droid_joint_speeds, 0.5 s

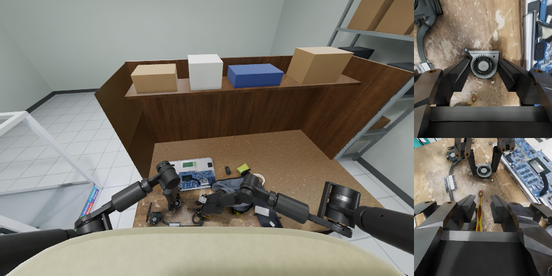R joints -56 85 23 -77 42 50 -13, 415 56 62, 19 58 -79, 94 -33 -1, 28. L joints -110 -98 144 -76 -12 95 -135, 456 174 16, 0 -1 -100, 99 -16 0, 49. Torso joints 247. Base. Camera 117 0 833, 73 0 -68, 0 -100 0

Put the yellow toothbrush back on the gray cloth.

[-0.07, -0.17, -0.03, -0.15, 0.00, -0.09, 0.00, 0.63, 0.00, 0.00, 0.00, 0.00, 0.00, 0.00, 0.00, 0.51, 0.000, 0.000, 0.000, 0.000]
